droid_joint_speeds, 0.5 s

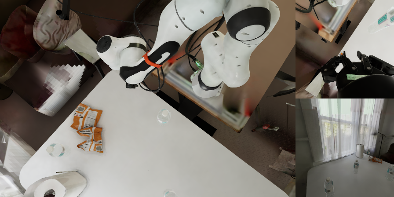R joints -26 -5 -27 -144 0 123 6, 240 -292 137, -13 24 -96, 84 54 2, 50. Camera 508 -18 1145, -22 -16 -96, -59 80 0

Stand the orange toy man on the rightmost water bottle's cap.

[-0.14, 0.41, -0.07, 0.23, 0.33, -0.05, -0.01, 0.43]
